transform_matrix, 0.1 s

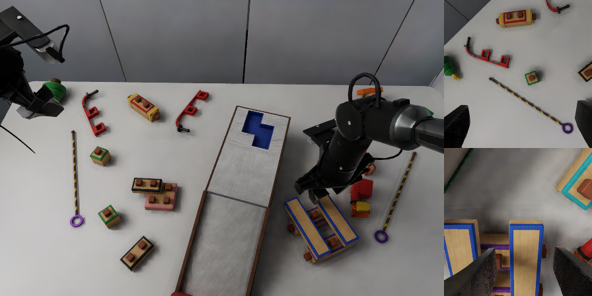R 283 -203 72, -3 0 -100, 41 -91 -1, 50. L 359 326 279, 44 -13 -89, -59 -79 -17, 94. Camera -35 5 665, 58 1 -81, 1 -100 0
right matrix: 0.913 0.407 -0.033 0.283 0.408 -0.913 -0.001 -0.203 -0.030 -0.013 -0.999 0.072; gripper: 0.050
left matrix: 0.679 -0.589 0.437 0.359 -0.601 -0.789 -0.130 0.326 0.421 -0.174 -0.890 0.279; gripper: 0.094

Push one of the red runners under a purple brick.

right matrix: 0.910 0.407 -0.078 0.269 0.406 -0.913 -0.026 -0.212 -0.082 -0.008 -0.997 0.084; gripper: 0.049
left matrix: 0.607 -0.715 0.347 0.419 -0.696 -0.689 -0.203 0.341 0.384 -0.118 -0.916 0.230
